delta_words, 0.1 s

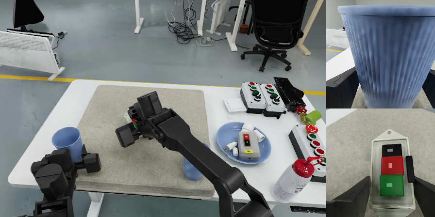R -79 545 510, -44 62 65, 83 -1 56, 46. L -288 569 421, -18 11 98, 98 -1 19, 64. Camera 605, 1 67 74, 100 -2 0

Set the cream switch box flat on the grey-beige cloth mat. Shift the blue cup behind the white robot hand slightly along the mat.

R down 3 tipnear 1 open 23 L right 0 open 22
